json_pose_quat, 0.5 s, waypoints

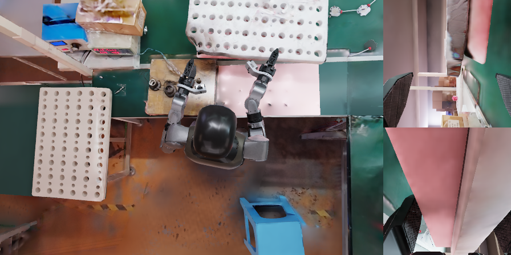R 393 -173 157, 97 -25 -5, 5 -1 100, 58. L 298 140 180, 98 -18 -1, -1 -1 -100, 82. Camera -1 -5 1076, 5 12 -99, 17 -98 -11
{"right": {"position": [0.393, -0.173, 0.157], "rotation": [0.545, 0.574, 0.442, 0.421], "gripper": 0.058}, "left": {"position": [0.298, 0.140, 0.180], "rotation": [0.447, -0.458, 0.543, -0.544], "gripper": 0.082}}

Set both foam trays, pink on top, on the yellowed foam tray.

{"right": {"position": [0.403, -0.148, 0.181], "rotation": [0.558, 0.562, 0.433, 0.430], "gripper": 0.017}, "left": {"position": [0.315, 0.103, 0.179], "rotation": [0.449, -0.457, 0.544, -0.541]}}
